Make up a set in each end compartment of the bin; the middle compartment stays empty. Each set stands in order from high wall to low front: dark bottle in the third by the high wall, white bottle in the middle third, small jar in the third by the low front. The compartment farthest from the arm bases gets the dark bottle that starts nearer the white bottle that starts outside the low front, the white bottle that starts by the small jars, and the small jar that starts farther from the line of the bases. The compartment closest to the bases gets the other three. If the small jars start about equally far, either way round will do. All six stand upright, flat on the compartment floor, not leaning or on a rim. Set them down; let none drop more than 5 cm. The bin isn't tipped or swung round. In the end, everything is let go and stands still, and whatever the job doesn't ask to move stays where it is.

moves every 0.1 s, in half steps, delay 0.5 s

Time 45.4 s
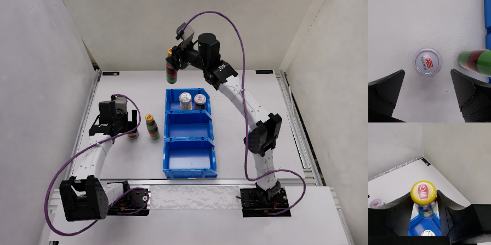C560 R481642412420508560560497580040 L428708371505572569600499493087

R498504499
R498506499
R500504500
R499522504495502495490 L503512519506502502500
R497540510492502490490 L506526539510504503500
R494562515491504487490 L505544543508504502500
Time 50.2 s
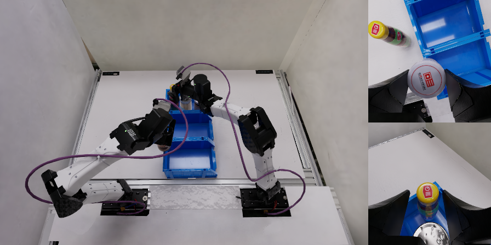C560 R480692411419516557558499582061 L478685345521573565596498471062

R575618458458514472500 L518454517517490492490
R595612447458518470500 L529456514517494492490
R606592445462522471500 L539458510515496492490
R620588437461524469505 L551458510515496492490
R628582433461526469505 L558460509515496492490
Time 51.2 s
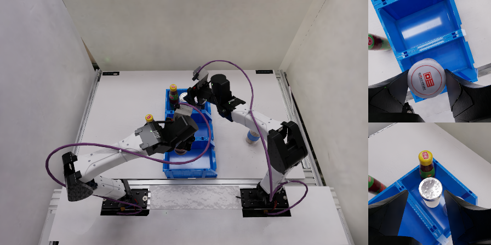C560 R503683397428528563566502575069 L496687341524574563594498467062

R601606440458520472500 L543456518517496490490
R596600443460518473500 L539458517515496490490
R599592439462518473500 L543460516515498490490
R600596436460518473505 L543458518516496488490
R588614441456516472505 L537454518516496488490
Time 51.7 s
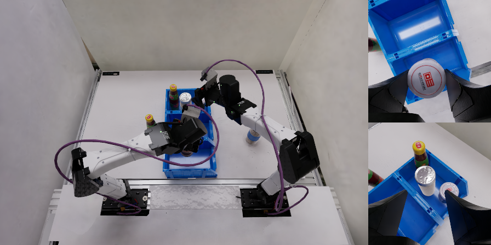C560 R510682393432532566570502571070 L500687340524574563594498466062

R574616447457514474500 L528452518516496488490
R578610442457516474500 L532454519516496488490
R588612434455518474500 L539456519516496488490
R585608438457518474500 L537456518516496488490
R595600432457518474500 L539460519515496490490
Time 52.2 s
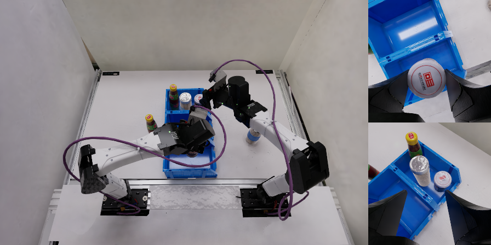C560 R521679388438537570575501566074 L507689339525574562593499463062

R600602427455520474500 L536460520516496488490
R590612433453518475500 L530454520516494488490
R572612441456514478500 L522454518516494488490
R567610441456512478500 L522452518516494488490
R585612432452516477505 L526454519516496488490
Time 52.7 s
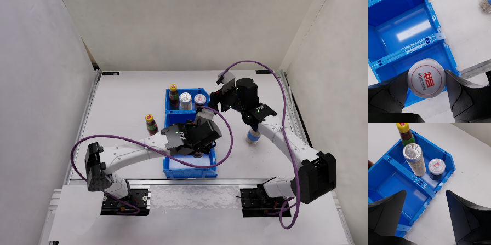C560 R529678384443540572579501562074 L512690339526575561592499462062

R582610435452516477505 L523454521516494488490
R590602425452516477500 L525456521515496490490
R585602423452516479500 L523456521515496490490
R574606431452514479500 L522452520515494490490
R580600424451514481500 L516452519515494490490
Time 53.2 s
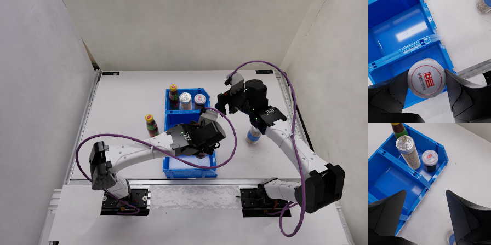C560 R538678380449545574582500557075 L515691339527574561592499461062

R586598417451514483500 L512452518515494490490
R576598423453514483500 L507452519515494490490
R571592422452512485500 L507452519515494490490
R569592419452510487505 L507452519515494490490
R587592414447514488505 L507452519515494490490
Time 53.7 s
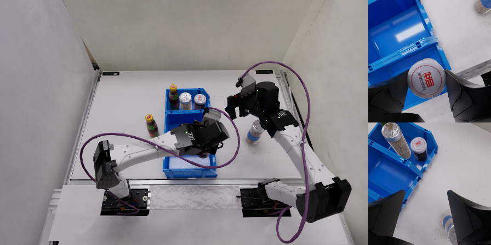C560 R548677375457549575586499550079 L518692339527574561592499461062

R589586414449516489500 L507452519515494490490
R585576415453514491500 L507452519515494490490
R575570423456512493500 L506456518515494490490
R568568431460512495500 L503466513510496492490
R555576442463512498500 L500480508507498496490
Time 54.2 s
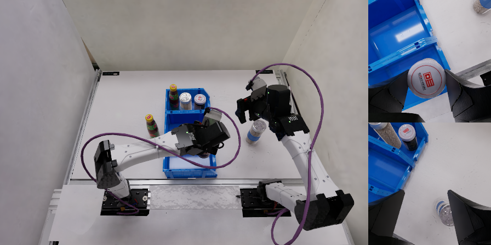C560 R561678370466555576591497542083 L518692339527574561592499461062

R540582453465510501500 L497484503
R531586461467508501500 L497486503
R521588462466506503500 L497486503
R512596464464504505506 L498486501
R503600464463504507506 L498486501
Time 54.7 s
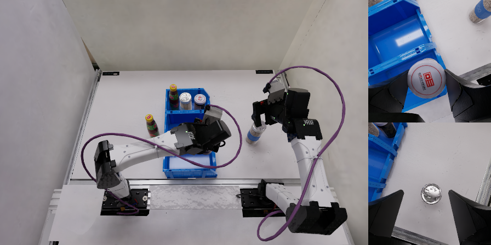C560 R577678365478560577595494532083 L520688341528570565593498462062

R499602465463502507500 L498486501
R499604467463502507500 L498486501
R499604467465504507500 L498486501
R499602467465504507500 L498486501
R499598465463504507500 L498486501
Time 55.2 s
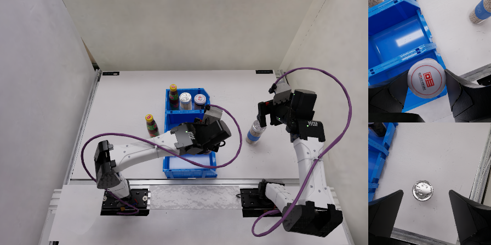C560 R581679365481559578595492529088 L520687341528570565593498462062

R500590463465504507500 L498488501
R500586463465504507500 L498488501
R500588461463504507500 L499490502
R500588461463504507500 L500494500
R501588459463504507500
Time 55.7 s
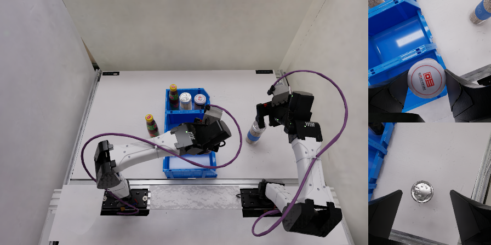C560 R581682366481560578595492529089 L520687341528570566593498463062

R501588459463504507500
R499590458463504507500
R499590458463504507500
R499590458463504507500
R499588458463504507500
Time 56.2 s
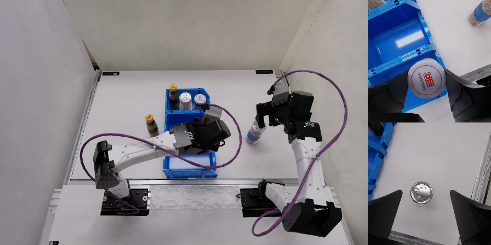C560 R581682366481559579595492529089 L519686341529569566593497463062

R499588458463504507500
R500582461463504507500
R500572463467504506500
R500570463467504506500
R500568461467504506500
R500568461467504506500
R500568461467504506500
R498568460467504506500
R498568460467504506500
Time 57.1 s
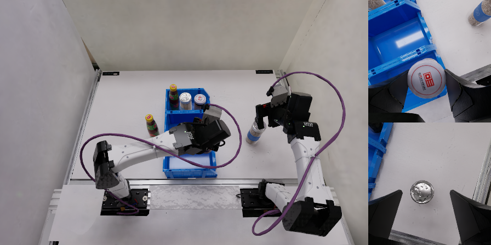C560 R581685366481561577595493529089 L519686341529569566593497463062

R498568460467504506500
R500568461467504506500
R500568461467504506500
R500564463469504506500
R499556465472504505500
R499554465474502505500
R497554464474502505500
R498562462472504505500 L501516498498500499490
R496570460467506506500 L502530494496502499490
R497580456465508507500 L502546492494502500490
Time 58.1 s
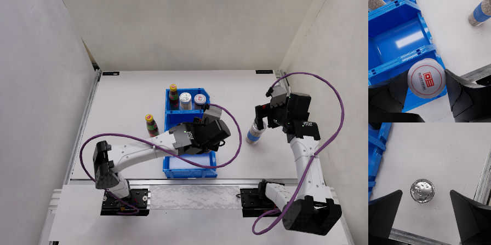C560 R581686365481563576595494529089 L519686341529569567593497463062

R500584452462510504500 L497564489491502504490
R499588456464508505500 L495578486490502508490
R498586460464508503500 L495582486490504508490
R496584470470506504500 L497582487490504506490
R495578480474506505500 L500582485491504504490
R495574486478506504500 L499584487493502504490
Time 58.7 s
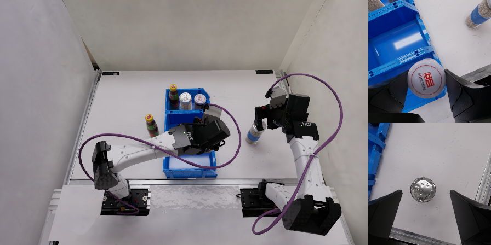C560 R581690364481565573596496528089 L520687342530568567593496463062

R494570490480504505500 L499588489494502507490
R495566488482504504500 L499586489494502507490
R495564488482504504500 L496586491492502506490
R493562486482504504500 L496586493492502508490
R494560484482504504500 L494588492492502508490
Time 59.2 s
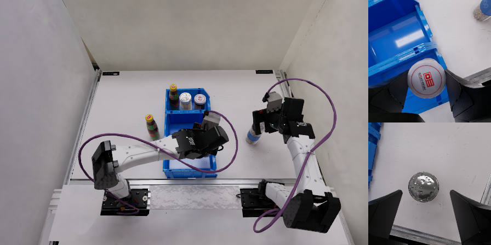C560 R581698363482571568596499527089 L519698341529570566593498462062

R494558482483504502500 L492588492492502508490
R496556478483504502500 L490592491491502510490
R496552476481504501500 L488590491491502512490
R497552474481504503500 L488586491491502512490
R497548474481504503460 L486580490490502514490
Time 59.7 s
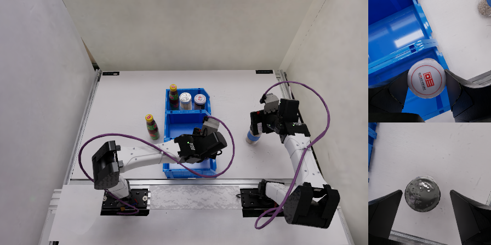C560 R580704366481571568596500527089 L520705341530569566592497462062

R497546472481504503460 L482576489490502514490
R498542470481504503460 L477578486489502518490
R498542470481504503460 L470582482486502521490
R498542470481504503460 L468582479486502523519
R498542470481504503460 L466580479484502523519
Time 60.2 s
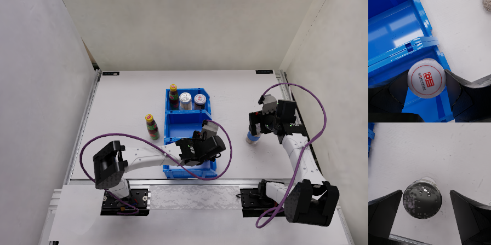C560 R580706366481571568596500527079 L520712341530569566592497462062

R497526466477504502490 L466576479484504523518
R496508460474504503490 L465576476483504524500
R487480455475502502490 L451560466482502528500
R478452451477500502490 L439544457481502532500
R452430446484494500490 L433520449481504534500
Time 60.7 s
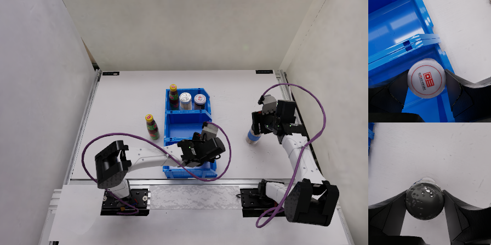C560 R580707366481571568596500527060 L519714341529570566592498462078

R433418443492490500490 L433492449482506528500
R424426436494488498490 L426474466484510523500
R427436431494490498490 L416476480484512521500
R446452440494496498490 L414496487484514523500
R448458445494496498490 L405510498481516524500
